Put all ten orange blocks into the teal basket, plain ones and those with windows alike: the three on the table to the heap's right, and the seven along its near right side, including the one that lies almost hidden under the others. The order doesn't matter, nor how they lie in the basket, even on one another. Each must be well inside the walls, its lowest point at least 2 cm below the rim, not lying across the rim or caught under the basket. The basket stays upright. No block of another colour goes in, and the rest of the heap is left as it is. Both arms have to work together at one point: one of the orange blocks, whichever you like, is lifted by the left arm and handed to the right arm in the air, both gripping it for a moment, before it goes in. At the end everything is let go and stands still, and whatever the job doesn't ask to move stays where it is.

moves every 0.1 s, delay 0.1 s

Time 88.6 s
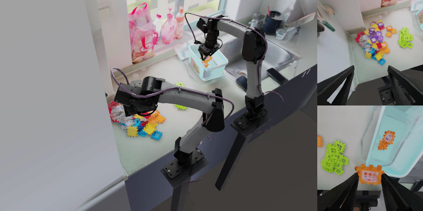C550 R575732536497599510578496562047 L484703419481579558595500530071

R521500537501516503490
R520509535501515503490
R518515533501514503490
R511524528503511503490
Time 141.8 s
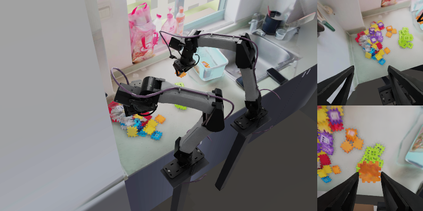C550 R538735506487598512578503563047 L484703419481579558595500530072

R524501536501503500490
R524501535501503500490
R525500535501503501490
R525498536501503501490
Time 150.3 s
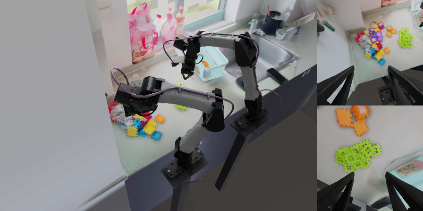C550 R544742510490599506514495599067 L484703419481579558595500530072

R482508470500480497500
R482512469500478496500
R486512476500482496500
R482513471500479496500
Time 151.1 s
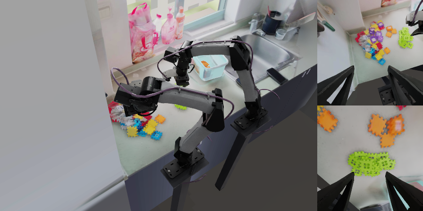C550 R534748493492600503479496598067 L484703419481579558595500530072

R482506475501481497500
R482509469500480496500
R482510468500479496500
R484508472500481496500
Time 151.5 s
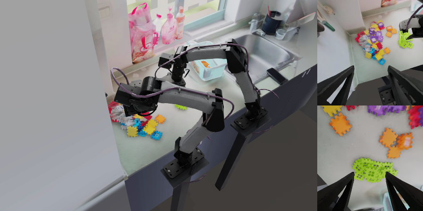C550 R527750485493600502462496592067 L484703419481579558595500530072

R483510468500480495500
R483511465500479495500
R485510468500481495500
R485512465500480495500
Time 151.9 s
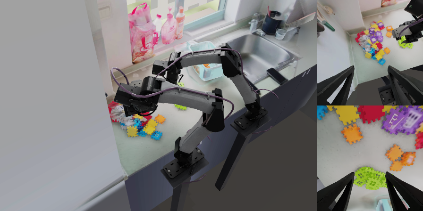C550 R520753476494600501446496584067 L484703419481579558595500530072

R485512465501481495500
R484512466501481495500
R491509474501485495500
R495510480501488495500
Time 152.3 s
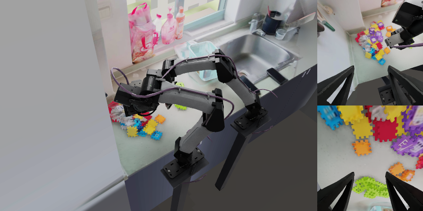C550 R514756466495600500433497574067 L484703419481579558595500530072

R498511484501491495500
R497512485501491496500
R498513485501492496500
R499511485501492496500
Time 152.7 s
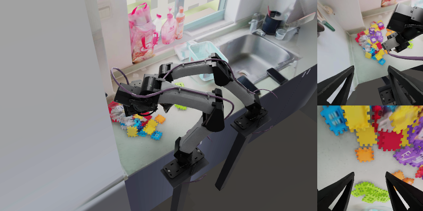C550 R511759462497600500428498570067 L484703419481579558595500530072

R497508487501493497500
R498507489501494497500
R499507489501494497500
R500508489501494496500
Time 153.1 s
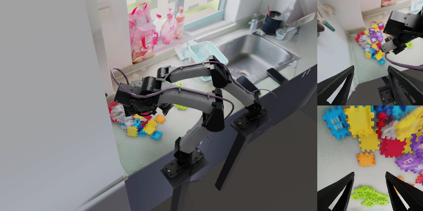C550 R509761459497600500426498567067 L484703419481579558595500530072

R501508489501494496500
R502506491501494496500
R504505493501495496500
R504503495501496497500
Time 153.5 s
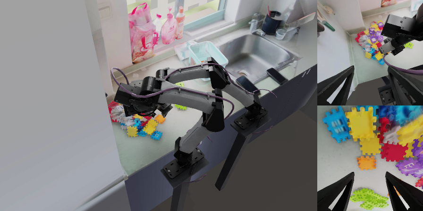C550 R508763458497600500424498565067 L484703419481579558595500530072

R504503495501496497500
R505503495501496497500
R505503495501496497500
R504503496501497497500
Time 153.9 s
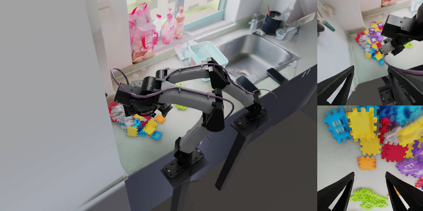C550 R509763457498600500424498564067 L484703419481579558595500530072

R504503497501498497500
R502502499
hold
hold
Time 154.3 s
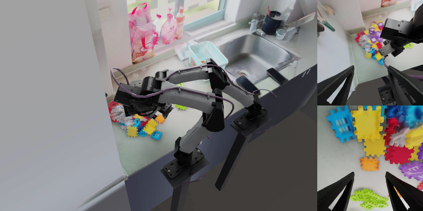C550 R510764456501600500422500562067 L484703419481579558595500530072

hold
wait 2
R500508501
R500515501
R500520501
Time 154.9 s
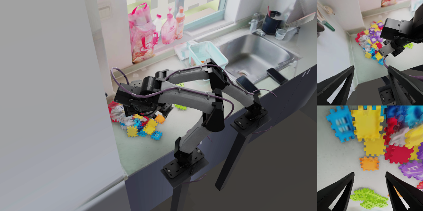C550 R510764456501600500422500562067 L484703419481579558595500530072

R501522501500501500500
R500520501
R499518501
R499516502
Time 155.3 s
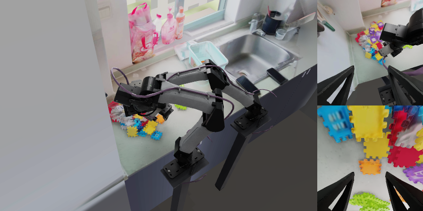C550 R510768456501600500422501562067 L484703419481579558595500530072

R499516502
R500516502
R500515502500502500500
R501512502
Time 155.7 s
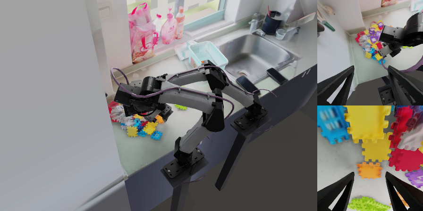C550 R510771456501600500422500562067 L484703419481579558595500530072

R502509502
R502507502
R502506502
R502506502
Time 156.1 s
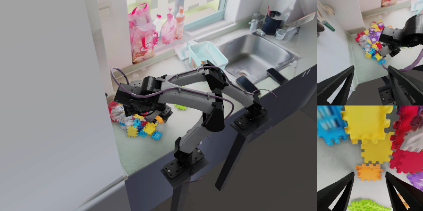C550 R510772456501600500422500562067 L484703419481579558595500530072

R502506502
R501504501
hold
hold
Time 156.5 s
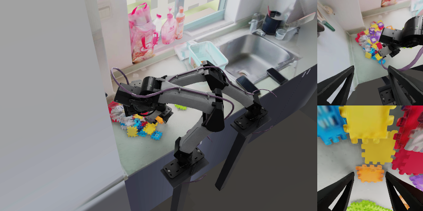C550 R510774456501600500422500563067 L484703419481579558595500530072

hold
hold
hold
R501501500500500500460
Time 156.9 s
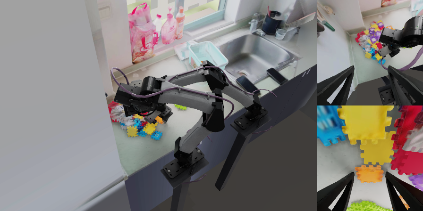C550 R510774456500600500423500563067 L484703419481579558595500530072

R501501500500500500460
R501500501500500500460
R500500500500500500460
R500500500500500500460
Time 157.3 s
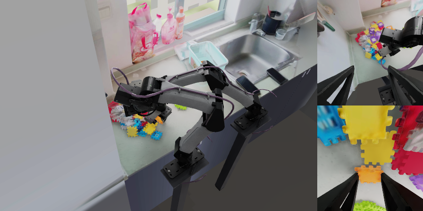C550 R510774456501600500423500563047 L484703419481579558595500530072

R500500500500500500460
R500492500
R500483500
R500483500
R500483500
R498485500
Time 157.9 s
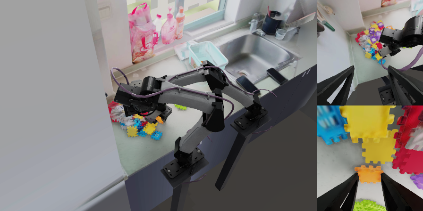C550 R511773456502600500423501563047 L484703419481579558595500530072

R497485500
R497486500
R496486500
R496487500
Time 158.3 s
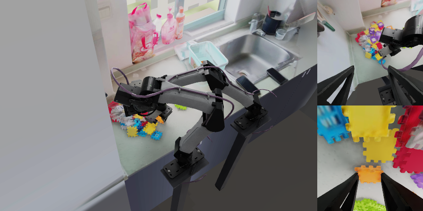C550 R511773456503600500423502563047 L484703419481579558595500530072

R497489500
R498491500
R499493500
R498493500
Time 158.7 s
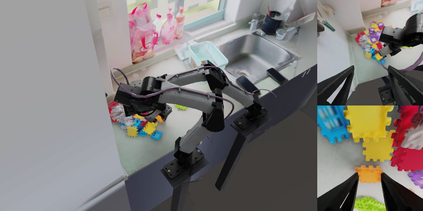C550 R511771456502600500423502563047 L484703419481579558595500530072

R498494500
R498496500
hold
hold
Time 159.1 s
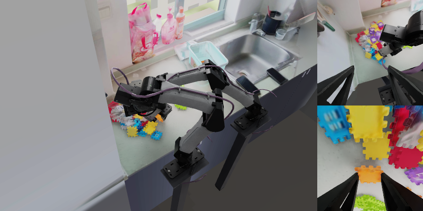C550 R510769456501600500423500563047 L484703419481579558595500530072

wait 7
R501479501500502501490
R501457501500505501490
R509440510500510501490
R518432518499515502490
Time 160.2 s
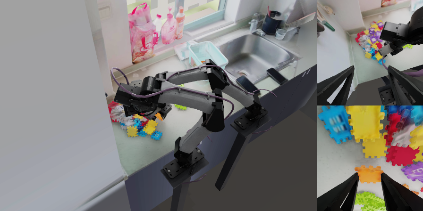C550 R509764456499600500424499565047 L484703419481579558595500530072

R531447528499518499490
R536466535499520498490
R536486532499518496490
R535498531499518495490
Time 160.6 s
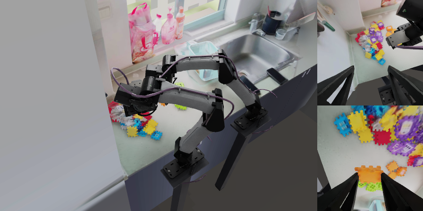C550 R515745465494600501436496577047 L484703419481579558595500530072

R531499530499519497490
R525498526499517499490
R523495529500518502490
R523494531500519503490
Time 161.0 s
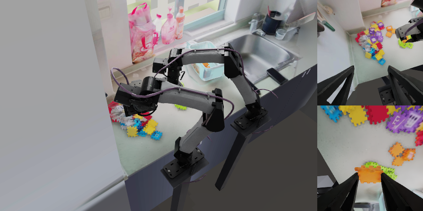C550 R525744474498600501451499587047 L484703419481579558595500530072

R520496525500516502490
R520496527500518502490
R521497528500519502490
R519499522500515501490
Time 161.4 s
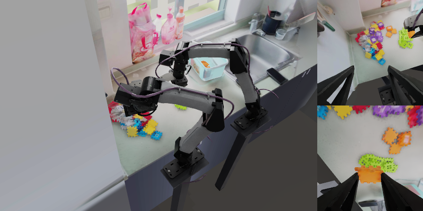C550 R531741483496600501468497595047 L484703419481579558595500530072

R521497527500518502490
R522497528500519502490
R518499521499516501490
R520498525499517501490
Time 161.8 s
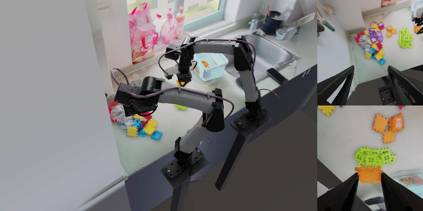C550 R538739492495600502486497599047 L484703419481579558595500530072

R522498526499519502490
R519499519499515501490
R521497523499518502490
R521497525499519502490
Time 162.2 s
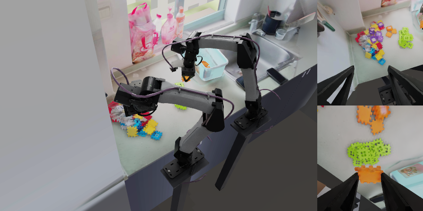C550 R544737500494600503504497600047 L484703419481579558595500530072

R526497529499522502490
R530496533499525502490
R530496533499525502490
R530496531499525502490
